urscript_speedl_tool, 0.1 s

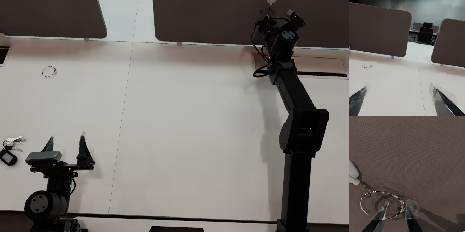R 353 699 734, 3 9 100, 78 63 -7, 22. L -287 677 255, -2 -3 100, 99 -14 2, 86. Camera 875, 1 90 44, 100 -1 0

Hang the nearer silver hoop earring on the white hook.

speedl(in_tool([0.023, -0.006, -0.015, 0.00, 0.00, 0.00]), a=5) # right
rq_move(185) # right
speedl(in_tool([0.000, 0.000, 0.000, 0.00, 0.00, 0.00]), a=5) # left
rq_move(0) # left
